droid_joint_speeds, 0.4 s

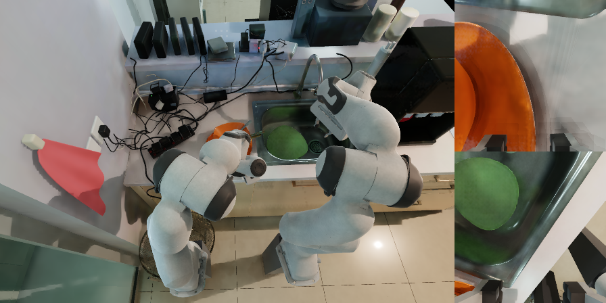R joints -15 -3 -9 -127 15 106 80, 433 -396 211, -16 34 -93, -91 -42 0, 45. L joints -71 15 33 -142 72 159 9, 397 -36 30, 52 17 -84, -79 -27 -55, 30. Camera -143 48 1095, 50 -2 -87, -9 -100 -2

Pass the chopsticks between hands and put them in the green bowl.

[0.00, 0.00, 0.00, 0.00, 0.00, 0.00, 0.00, 0.42, 0.00, -0.02, -0.01, -0.01, -0.01, -0.01, 0.01, 0.62]
